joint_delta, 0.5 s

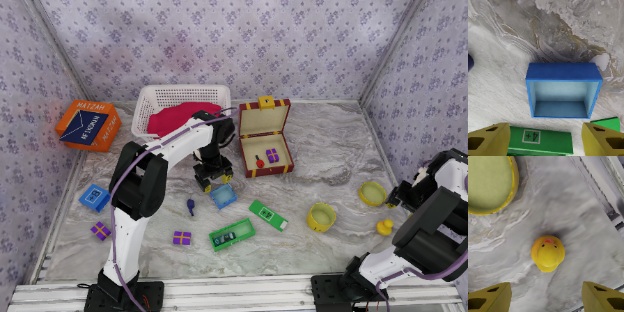R joints -44 86 62 -64 -1 -4, 186 -482 107, 3 -2 -100, -65 -76 0, 49. L joints -35 124 103 -76 12 -63, 304 59 78, -22 -10 -97, 51 -86 -2, 50. Camera -122 35 848, 57 -4 -82, -4 -100 2

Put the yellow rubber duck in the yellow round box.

R499545381645500499499 L532250203620381571499
